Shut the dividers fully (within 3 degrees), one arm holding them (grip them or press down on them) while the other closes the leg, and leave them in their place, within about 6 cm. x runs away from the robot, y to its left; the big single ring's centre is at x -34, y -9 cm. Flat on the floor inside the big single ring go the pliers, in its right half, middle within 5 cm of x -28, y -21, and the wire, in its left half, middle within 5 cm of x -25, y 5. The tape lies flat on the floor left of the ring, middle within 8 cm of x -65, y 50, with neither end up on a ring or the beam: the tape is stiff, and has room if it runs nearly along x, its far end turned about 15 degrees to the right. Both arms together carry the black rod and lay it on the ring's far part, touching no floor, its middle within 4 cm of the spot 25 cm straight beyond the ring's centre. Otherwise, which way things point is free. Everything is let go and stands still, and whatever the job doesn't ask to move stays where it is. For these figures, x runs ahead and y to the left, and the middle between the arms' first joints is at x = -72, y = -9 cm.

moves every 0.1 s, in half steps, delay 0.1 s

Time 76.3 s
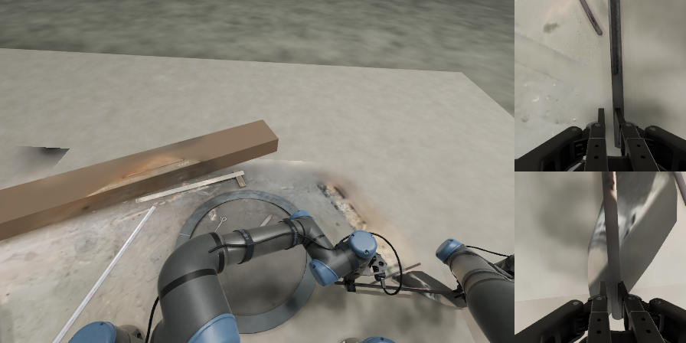C548 R693729312499600500513500599014 L591729323515599499488501401014

R475500520 L475502518
R473498520 L473502520
R473500520 L473502518498498500490
R473498520 L473502518
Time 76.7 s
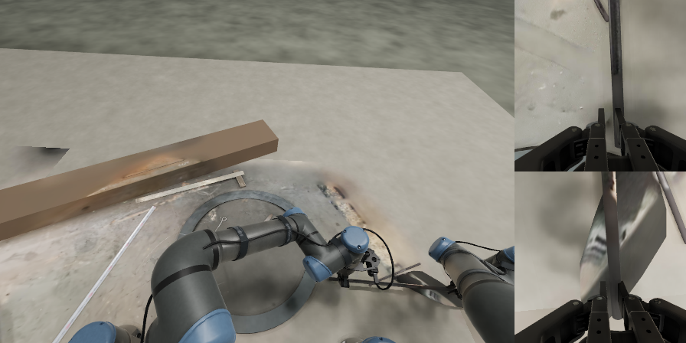C548 R689729315499600500513500599014 L587729326516599498488500401014

R472500522 L473502520
R473500520500498500490 L473502520
R475500518 L473502518
R475498518 L475502518
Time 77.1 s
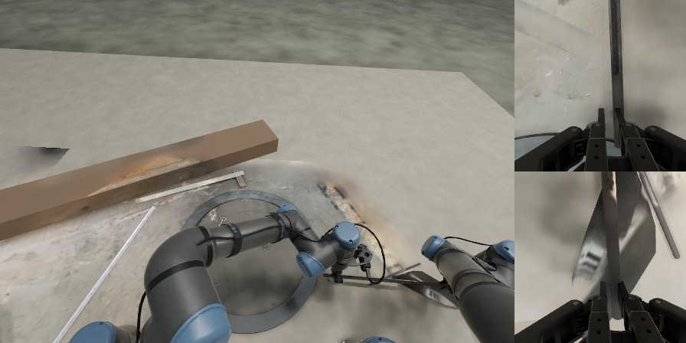C548 R684729318499600500513500599014 L582729329516599498489500401014

R475498520 L475502520
R473500520 L473502520
R473500520 L471502520
R473500520 L471502520
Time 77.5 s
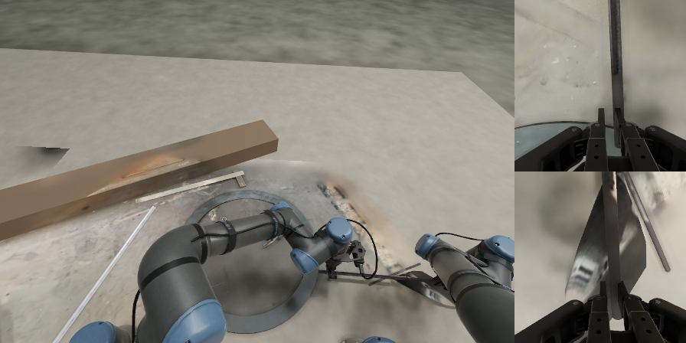C548 R679729323499600500512500599014 L577729333516599498489500401014

R473500520 L473502520
R473500520 L473504520
R475498518 L475502518
R475498518 L473502518
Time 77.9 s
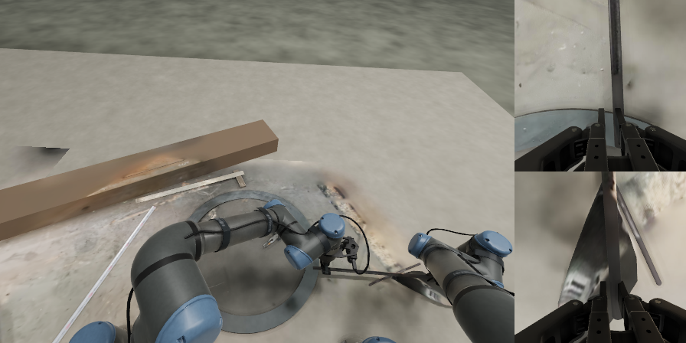C548 R675729326500600500512500599014 L573729336516599498489500401014

R473500518 L473502518
R473500520 L473504520
R473500520 L473502520500498502490
R473500520 L473502518
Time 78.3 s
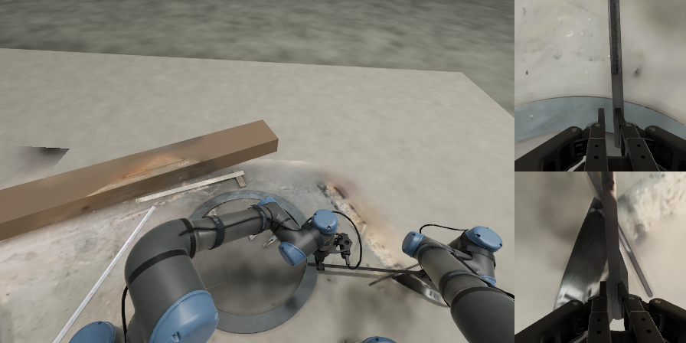C548 R670729329500600500512500599014 L569729340516599498489500401014

R473500520500498500490 L471502518
R473500520 L473502518
R475498518 L475502518
R475500518 L473504518
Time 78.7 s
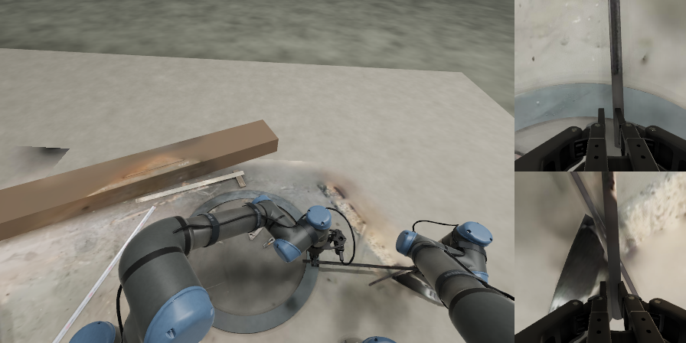C548 R665729333500600500512500599014 L564729343515599498490500401014

R473500518 L473504518
R471500520 L471504520
R473498520 L473502520
R473500520 L473502520
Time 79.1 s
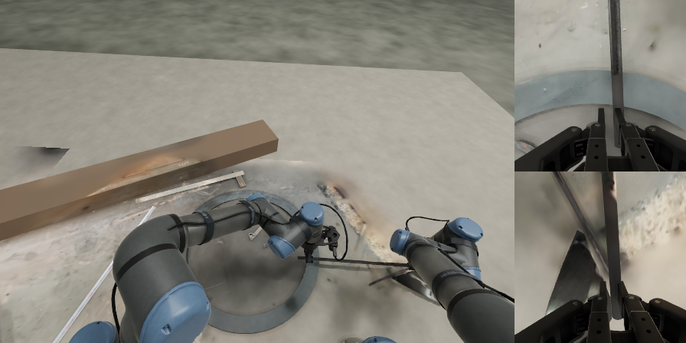C548 R661729337500600500512500599014 L559729346515599498490500401014

R473500518 L473502518
R473500520 L473502518
R475500518 L475502518
R475500518 L475502518
